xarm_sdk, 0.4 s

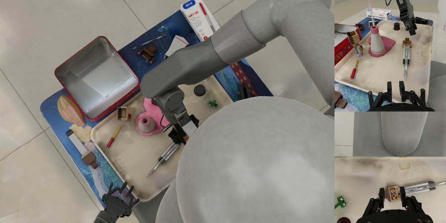R 166 -41 74, -42 -2 -91, -7 100 1, 29. L 149 181 64, 38 -86 -34, -92 -40 0, 15. Camera 107 74 1241, 13 -9 -99, -59 -81 0
right.set_servo_cartesian([165.7, -41.2, 74.0, 179.6, -24.9, -175.8])
right.set_gripper_position(353)
left.set_servo_cartesian([148.7, 181.0, 63.8, -179.6, -70.2, -66.7])
left.set_gripper_position(176)

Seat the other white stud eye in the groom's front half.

right.set_servo_cartesian([164.2, -41.6, 64.4, 177.0, -23.7, -180.8])
right.set_gripper_position(278)
left.set_servo_cartesian([148.6, 181.2, 63.6, -179.6, -70.2, -66.6])
left.set_gripper_position(169)
